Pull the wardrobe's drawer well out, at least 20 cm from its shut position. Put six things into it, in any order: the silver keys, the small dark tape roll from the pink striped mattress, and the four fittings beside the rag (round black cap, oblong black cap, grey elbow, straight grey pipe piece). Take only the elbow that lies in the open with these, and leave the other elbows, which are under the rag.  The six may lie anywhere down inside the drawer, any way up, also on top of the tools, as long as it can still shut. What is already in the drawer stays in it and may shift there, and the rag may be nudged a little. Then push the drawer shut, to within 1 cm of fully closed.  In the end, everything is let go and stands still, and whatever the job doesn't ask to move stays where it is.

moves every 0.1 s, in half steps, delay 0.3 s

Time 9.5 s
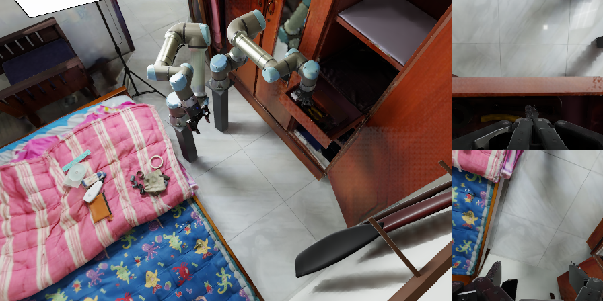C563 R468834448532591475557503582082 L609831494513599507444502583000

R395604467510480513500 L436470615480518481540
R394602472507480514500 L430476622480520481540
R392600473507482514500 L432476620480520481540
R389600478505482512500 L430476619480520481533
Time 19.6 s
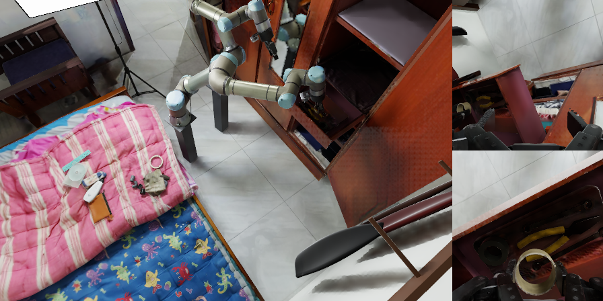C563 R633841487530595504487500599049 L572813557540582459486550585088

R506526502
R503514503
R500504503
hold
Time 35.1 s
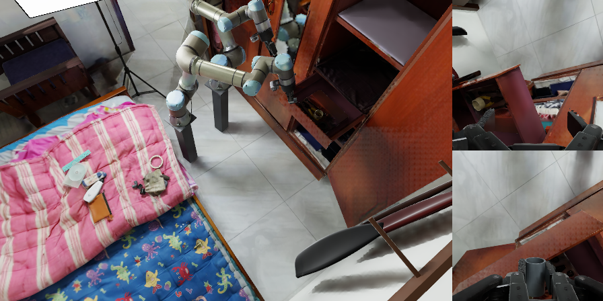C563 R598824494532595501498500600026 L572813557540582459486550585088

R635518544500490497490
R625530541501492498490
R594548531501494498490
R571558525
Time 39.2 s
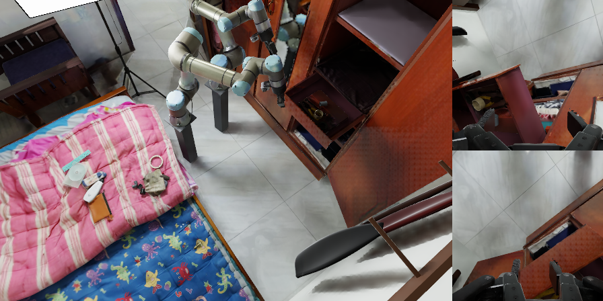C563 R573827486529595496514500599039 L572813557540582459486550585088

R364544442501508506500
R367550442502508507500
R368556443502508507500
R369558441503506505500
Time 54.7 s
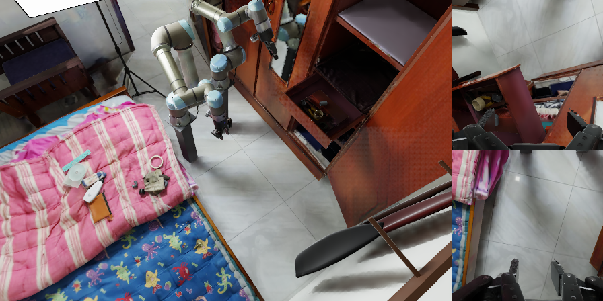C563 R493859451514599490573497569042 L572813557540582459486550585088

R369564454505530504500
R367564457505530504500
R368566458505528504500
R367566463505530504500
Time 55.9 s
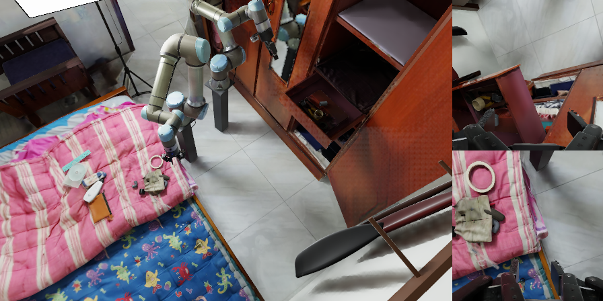C563 R421895429502600494598499518042 L572813557540582459486550585088

R366574490503526500500
R364574491503526500500
R364572491503526500500
R366572490504526501500
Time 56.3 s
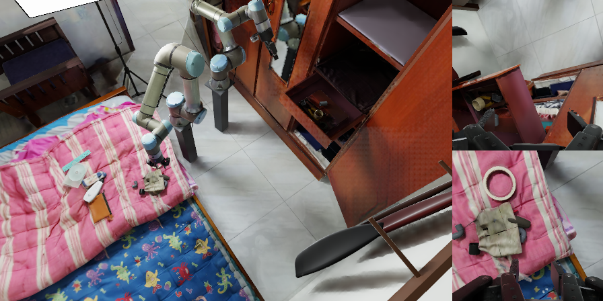C563 R396908427501600496600499502042 L572813557540582459486550585088

R366574493504526501500
R370582491503526500500
R374590492503524500500
R390604492503520500500
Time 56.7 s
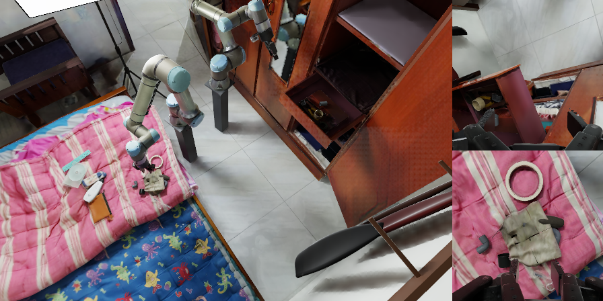C563 R372921425500600498599500485042 L572813557540582459486550585088

R400614495503518500500
R430614497503512500500
R450608498500508500500
R476578498
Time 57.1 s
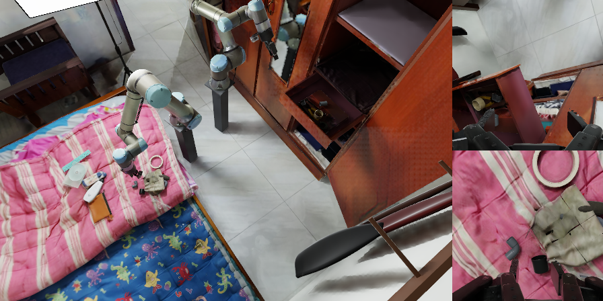C563 R351940424500600500596500472042 L572813557540582459486550585088

R484554500
R494522498
R497510500
hold
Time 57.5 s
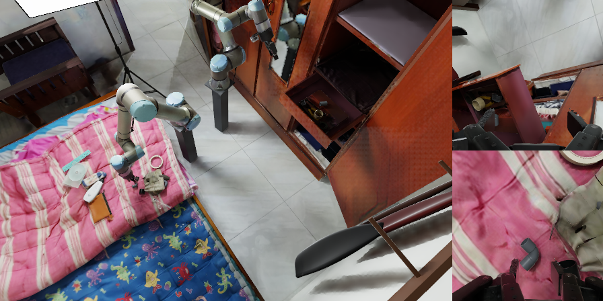C563 R345955423500600500595500469042 L572813557540582459486550585088

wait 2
R500508500
R500518500
R499536502
R499546502501502498500
R499552502
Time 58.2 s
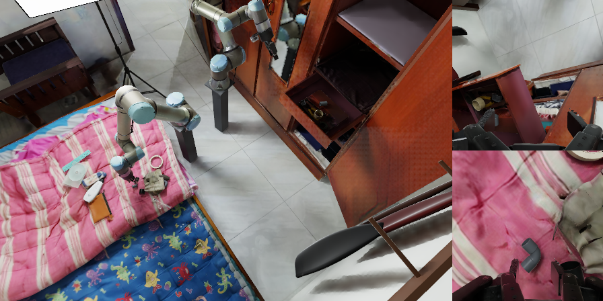C563 R344957423500600500595500469042 L572813557540582459486550585088

R500550500
R500540500
R498530499
R498516499500500500460
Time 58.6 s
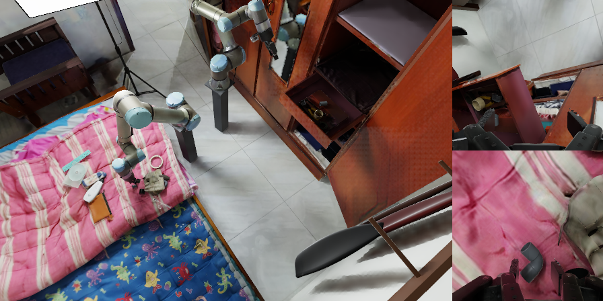C563 R344966424501600500595499468042 L572813557540582459486550585088

R498508499500500500460
R500502500500500500460
R500502500500500500472
R500502500500500500472
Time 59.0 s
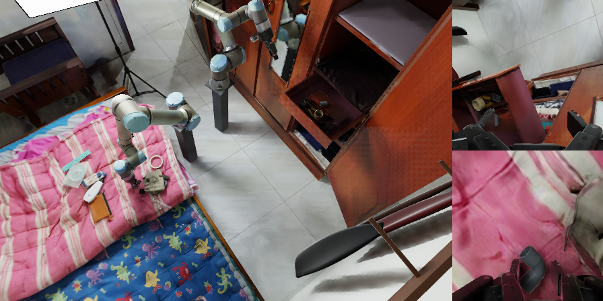C563 R344970424501600500595499468028 L572813557540582459486550585088

R500502500500500500473
R500488500
R500474500
R500436500
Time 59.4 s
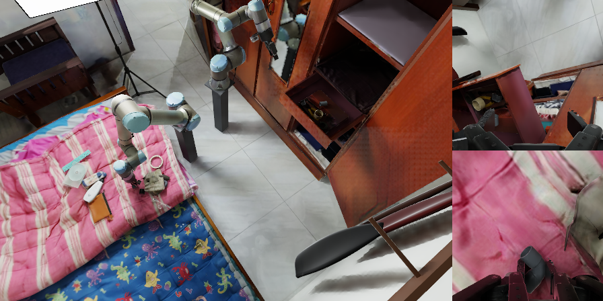C563 R344970424501600500595499468028 L572813557540582459486550585088

R500408500
R511374499499498502490
R523360501499494502490
R553358502499486502490
R573366503497480500490
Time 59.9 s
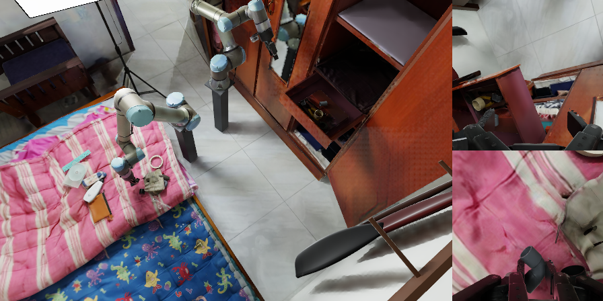C563 R345955424501600500595499468028 L572813557540582459486550585088

R603386505496474499490
R617400506496472499490
R631416508496468499490
R634420507496466499490
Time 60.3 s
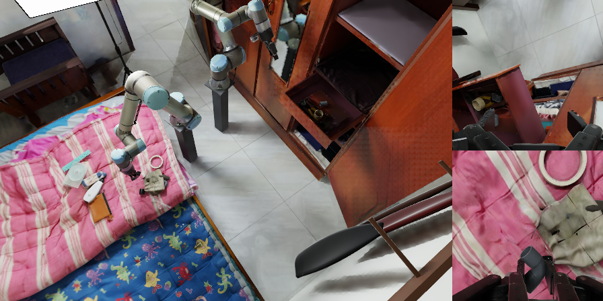C563 R357930424500600498598499479028 L572813557540582459486550585088

R635422506496466499490
R635422506494466501490
R636424509494466501490
R634424510494466501490
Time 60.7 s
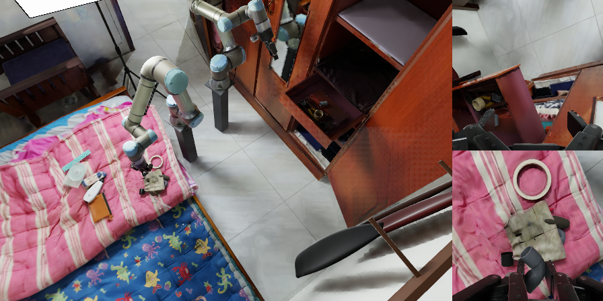C563 R381916426502600496600498499028 L572813557540582459486550585088

R635424513496466499490
R636426514496468499490
R638426518497468497490
R635426518494468498490
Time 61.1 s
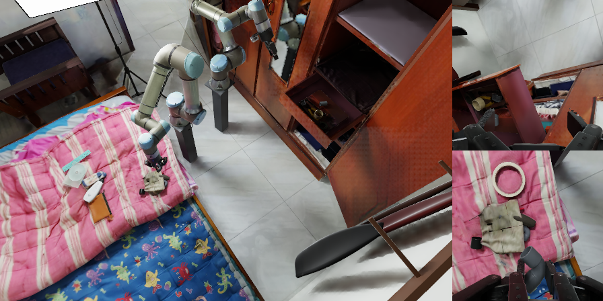C563 R405902427503600493598499521028 L572813557540582459486550585088

R634426523494466498490
R635428526494466498490
R636428530497468497490
R637428533497470497490
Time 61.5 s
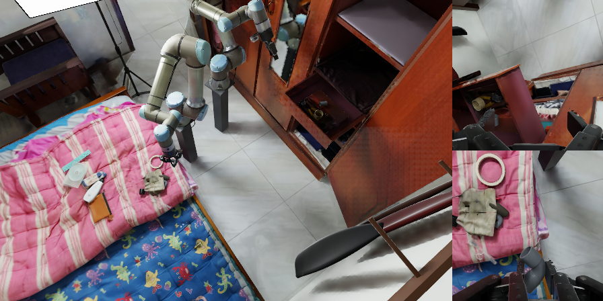C563 R430889431506599491591498540028 L572813557540582459486550585088

R636430537495470496490
R634432538495468496490
R633434543495468496490
R635434544497468497490
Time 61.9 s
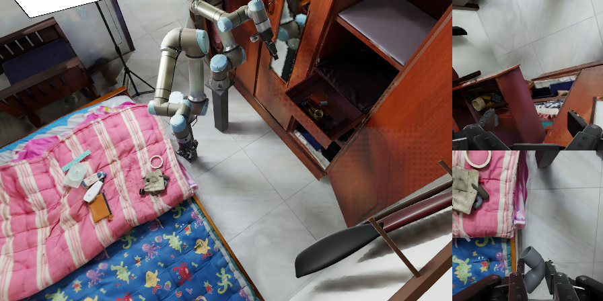C563 R455876437509599491582498558028 L572813557540582459486550585088

R634434548495470496490
R634434551495470496490
R633438556497472495490
R632440557498470496490
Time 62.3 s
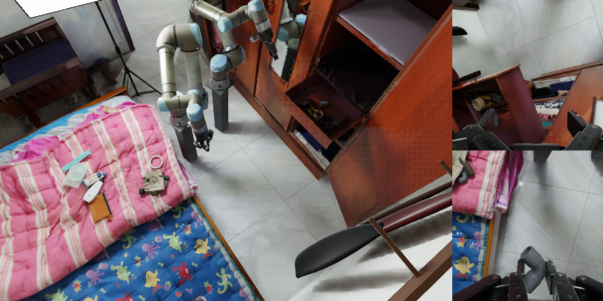C563 R479864445513599490568498573028 L572813557540582459486550585088

R631440559498470496490
R631440562497470495490
R631440562497472495490
R631442562497472495490
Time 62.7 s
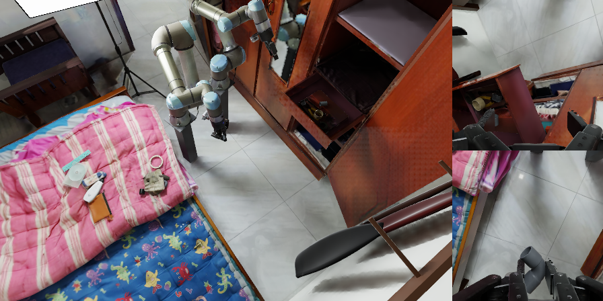C563 R503853455518598491553498585028 L572813557540582459486550585088

R631440562498472496490
R631442562498472496490
R631442562498472496490
R634446561498472496490
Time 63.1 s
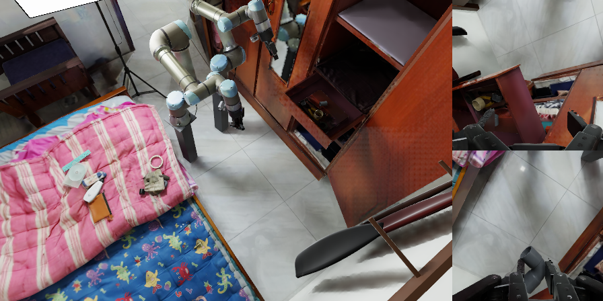C563 R527842466522597493537498593028 L572813557540582459486550585088

R635452560498472496490
R639458558498474499490
R642466555498474499490
R643470553499476502490
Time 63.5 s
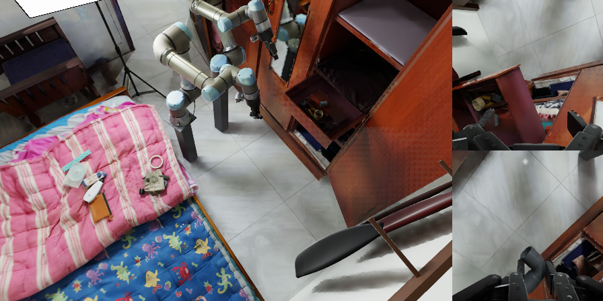C563 R551832477526596496520499598028 L572813557540582459486550585088

R643478550499478502490
R645482550499480504490
R646492546499482504490
R648498544499482504490
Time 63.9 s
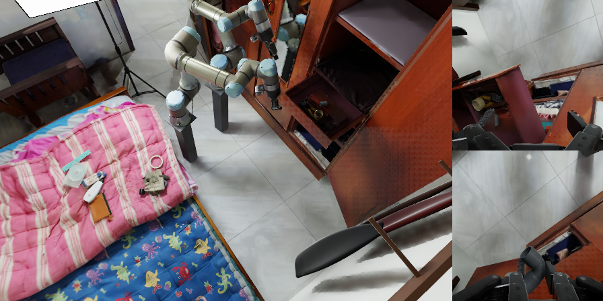C563 R577826486526596499504500600028 L572813557540582459486550585088

R641512539499484504490
R638522537499484507490
R609540528501488506490
R583552522499492504490
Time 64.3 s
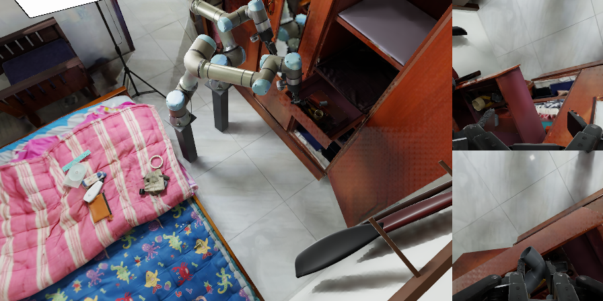C563 R604825494524597501493500600028 L572813557540582459486550585088

R551568514
R542572512
R528580507
R522584505
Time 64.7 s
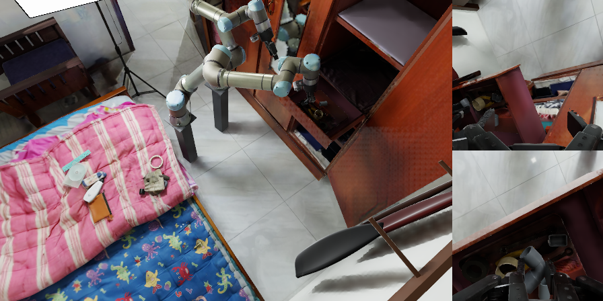C563 R621834498521598502487500599028 L572813557540582459486550585088

R513568503
R510552503
R505524504
R503512503
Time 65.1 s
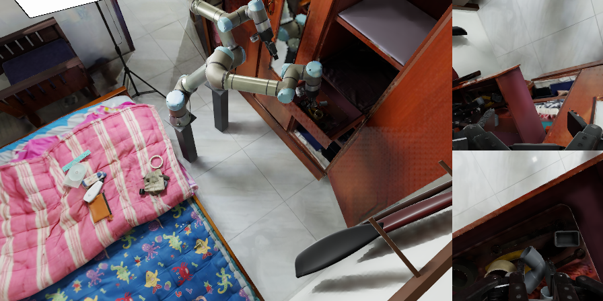C563 R625848499521598502487500599028 L572813557540582459486550585088

hold
hold
R499502502502498501514
R499502502502498501513
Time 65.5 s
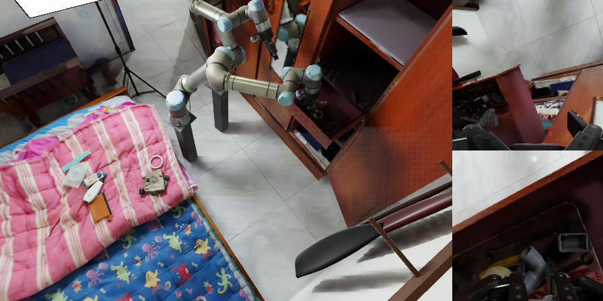C563 R626851499521598502487500599028 L572813557540582459486550585088

R500502503500498500513
R501500498500500500507
hold
hold
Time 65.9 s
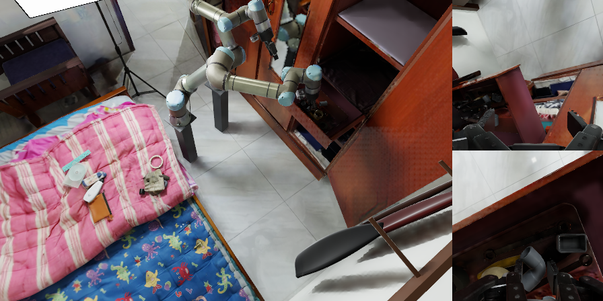C563 R626851500520598503486500599041 L572813557540582459486550585088

hold
hold
R496488499
R493474499
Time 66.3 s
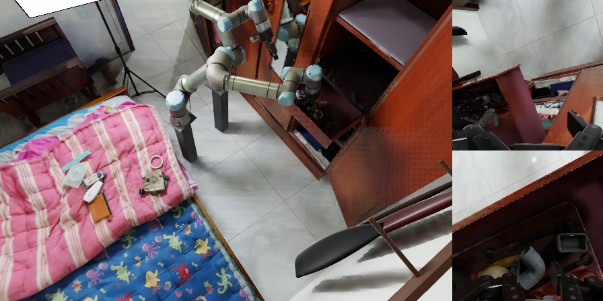C563 R626851499520598503486500599041 L572813557540582459486550585088

R483438496
R474406497
R446384489500504497500
R425384484498508496500
R390412473499516494500
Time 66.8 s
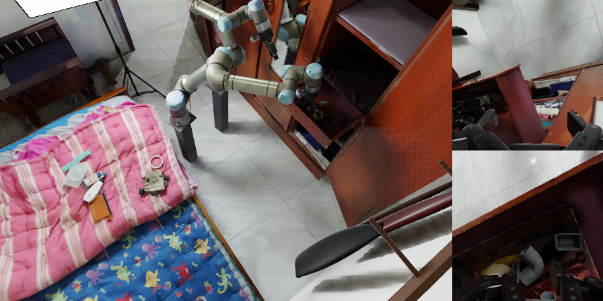C563 R623843499520598503486499599041 L572813557540582459486550585088

R371444468499522492500
R354476460499524492500
R351488460499524492500
R351502454499520494500
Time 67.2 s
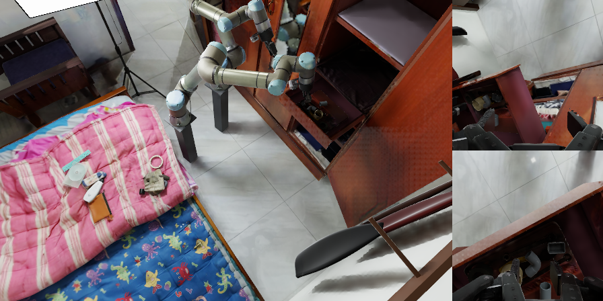C563 R606827495523597501495500600041 L572813557540582459486550585088

R351508454499518494500
R353518451500514497506
R353524451501512498506
R359532448500510500506
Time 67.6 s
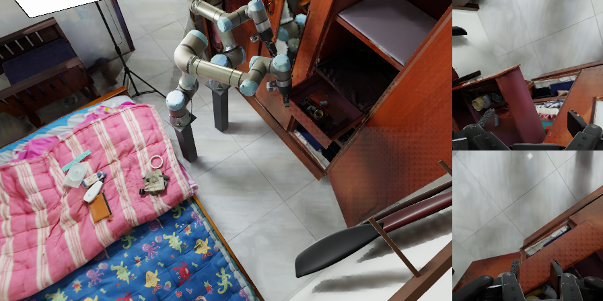C563 R579827487527596497508500600041 L572813557540582459486550585088

R360536446500506500500
R364546445500502503500
R364550442501500506500
R367556442499498507500
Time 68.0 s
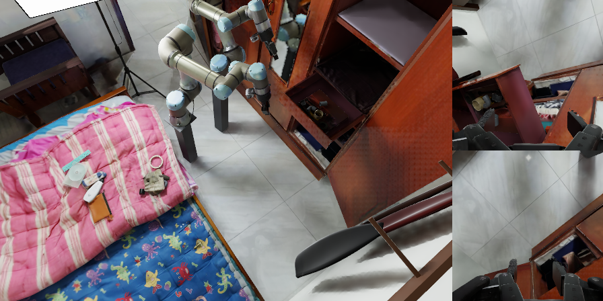C563 R553832477527596496515500599047 L572813557540582459486550585088

R367558442499498507500
R369560441501496506500
R369560441501496506500
R369560441501496506500
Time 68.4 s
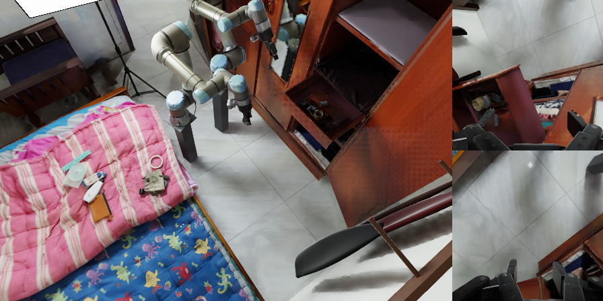C563 R528842467523597496514500599047 L572813557540582459486550585088

R368562443502496507500
R369562441502496507500
R370562444501496508500
R370562444499498507500
